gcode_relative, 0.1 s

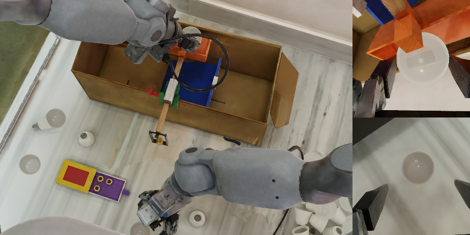R 150 74 79, -41 28 -87, 56 83 0, 83. L 623 109 239, 44 -24 -87, 47 88 -1, 59. Camera 110 -14 1211, 29 9 -95, 30 -95 0

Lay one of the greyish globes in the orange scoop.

T1 G91 G1 X0.0 Y0.0 Z0.0 A0.0 B0.0 C0.0 S84.1
T2 G91 G1 X0.0 Y0.0 Z0.0 A0.0 B0.0 C0.0 S53.9
